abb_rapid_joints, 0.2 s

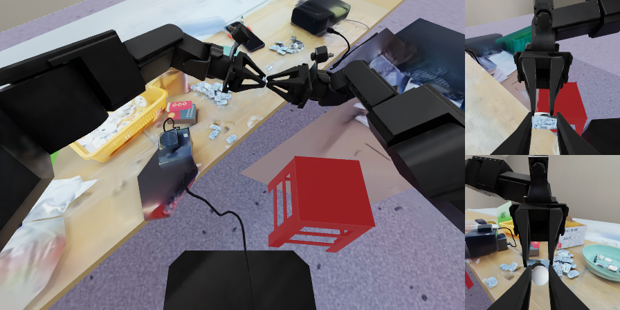R joints -49 17 33 -38 10 77 -52, 644 -74 108, 7 99 10, 100 -7 0, 18. L joints 65 -13 -74 41 41 -64 9, 643 -47 116, -6 -95 -32, -100 6 0, 26. Torso joints 80. Base. Camera 219 24 479, 49 0 -87, 0 -100 0
T_ROB_R: MoveAbsJ [-49.1,17.1,33.3,-38.1,9.7,76.6,-51.8], vmax, fine, tool0;
T_ROB_R: g_MoveTo 18.2;
T_ROB_L: MoveAbsJ [64.7,-13.1,-74.2,41.5,41.4,-63.6,9.0], vmax, fine, tool0;
T_ROB_L: g_MoveTo 26.4;
Set_torso [80.0];
Set_base [0.0,0.0,0.0];

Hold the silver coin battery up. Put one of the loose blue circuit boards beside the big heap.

T_ROB_R: MoveAbsJ [-49.5,17.5,34.4,-37.4,10.7,76.4,-54.9], vmax, fine, tool0;
T_ROB_R: g_MoveTo 0.0;
T_ROB_L: MoveAbsJ [64.8,-13.8,-74.2,41.8,41.7,-64.0,9.1], vmax, fine, tool0;
T_ROB_L: g_MoveTo 20.2;
